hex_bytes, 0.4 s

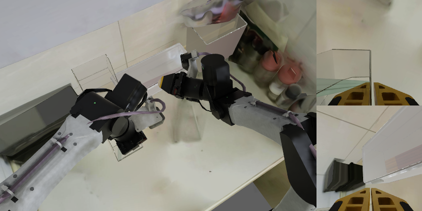R 11 677 391, -84 38 38, 48 85 22, 0. L -65 676 224, 20 97 11, 53 -1 -85, 2. Camera 806, 0 91 43, 100 0 0

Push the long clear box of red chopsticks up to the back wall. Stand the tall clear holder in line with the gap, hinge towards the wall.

7E074C8518C1744704FFF8338337DA7E08947F5B91
